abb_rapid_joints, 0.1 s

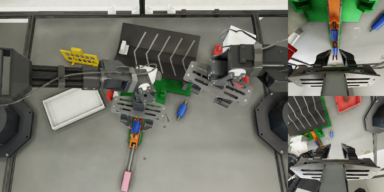R joints -7 -8 19 -1 80 110, 39 -166 188, 0 0 -100, -45 -89 0, 43. L joints 6 28 -4 -20 74 -64, -14 22 60, -35 8 -93, -21 -98 -1, 39. Camera -146 -1 780, 30 0 -95, -1 -100 0
T_ROB_R: MoveAbsJ [-6.7,-7.6,19.3,-0.6,79.9,109.9], vmax, fine, tool0;
T_ROB_R: g_MoveTo 43.2;
T_ROB_L: MoveAbsJ [6.5,28.2,-3.8,-20.2,74.3,-63.7], vmax, fine, tool0;
T_ROB_L: g_MoveTo 38.7;

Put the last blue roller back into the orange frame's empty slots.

T_ROB_R: MoveAbsJ [-6.8,-8.1,20.7,-0.6,79.1,109.8], vmax, fine, tool0;
T_ROB_R: g_MoveTo 44.3;
T_ROB_L: MoveAbsJ [6.6,28.6,-4.2,-20.3,74.9,-63.9], vmax, fine, tool0;
T_ROB_L: g_MoveTo 39.5;
